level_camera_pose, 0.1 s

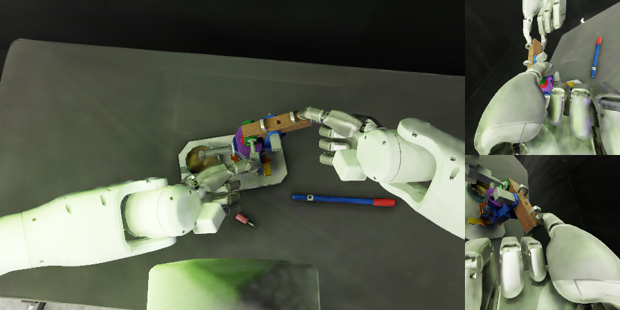R 130 821 315, -89 30 33, -33 -94 -3, 25, tips -50 -74 198, -48 -108 198, -29 -74 101, -9 -77 96, 10 -85 87. L 42 856 233, 94 3 33, -2 100 -2, 14, tips -41 85 192, -42 107 192, -23 80 98, -2 81 92, 15 86 84. Camera 1053, 0 96 28, 100 0 0
R533705329411530533467406497025t500500500i500500500m500500500r500500500l500500500 L510714308594503533498600498014t500500500i500500500m500500500r500500500l500500500

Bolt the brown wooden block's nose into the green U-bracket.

R533705329411530533467406497000 L510714309595503533498600498000
